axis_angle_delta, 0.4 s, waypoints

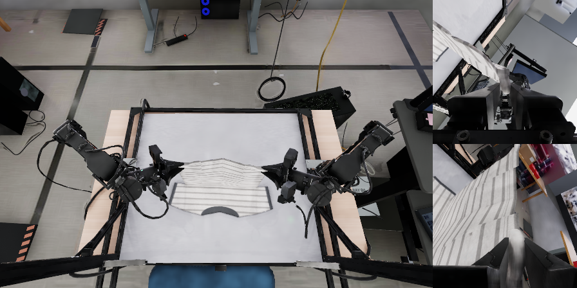R -70 -139 347, 40 86 -32, 60 2 80, 12. L -61 139 350, 42 -85 -32, 58 -2 81, 12. Camera -295 19 1035, 42 0 -91, 1 -100 0

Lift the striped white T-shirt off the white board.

right position: 10.3 0.0 -12.0; rotation: -0.10 0.99 -0.10 8.8; gripper: 0.0
left position: 10.3 -0.1 -11.9; rotation: 0.04 1.00 0.06 9.3; gripper: 0.0
